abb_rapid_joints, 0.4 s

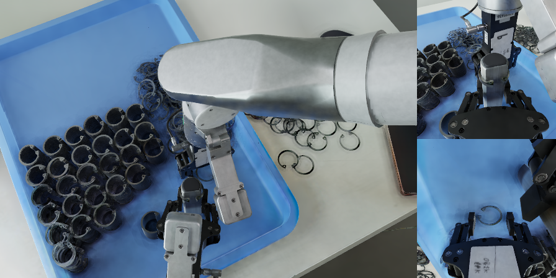R joints 93 8 -124 -67 -7 -35 52, 455 -31 13, 0 0 -100, -9 100 0, 45. L joints -31 39 92 -114 -43 -7 58, 389 7 67, 91 -35 -24, -36 -93 0, 28. Camera 134 57 801, 42 -12 -90, -28 -96 0
T_ROB_R: MoveAbsJ [92.8,7.5,-123.7,-66.9,-6.6,-35.2,52.3], vmax, fine, tool0;
T_ROB_R: g_MoveTo 45.0;
T_ROB_L: MoveAbsJ [-30.7,38.6,92.4,-113.5,-42.9,-6.9,58.4], vmax, fine, tool0;
T_ROB_L: g_MoveTo 28.3;

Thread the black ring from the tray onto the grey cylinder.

T_ROB_R: MoveAbsJ [92.5,7.6,-123.7,-66.9,-6.8,-35.1,52.2], vmax, fine, tool0;
T_ROB_R: g_MoveTo 20.4;
T_ROB_L: g_MoveTo 0.0;
